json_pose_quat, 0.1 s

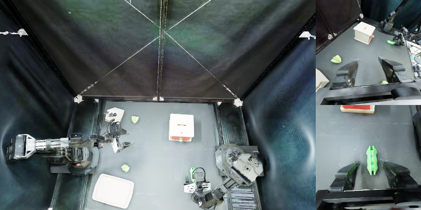R -100 -218 20, 69 7 -72, 8 -100 -1, 61. L 86 158 185, 24 -85 -46, -91 -36 21, 61. Camera -219 23 1232, 45 -2 -89, 1 -100 2
{"right": {"position": [-0.100, -0.218, 0.020], "rotation": [0.022, -0.927, -0.036, -0.373], "gripper": 0.061}, "left": {"position": [0.086, 0.158, 0.185], "rotation": [0.360, 0.737, -0.434, 0.373], "gripper": 0.061}}

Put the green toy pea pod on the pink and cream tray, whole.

{"right": {"position": [-0.092, -0.222, 0.015], "rotation": [0.012, -0.926, -0.035, -0.377], "gripper": 0.055}}
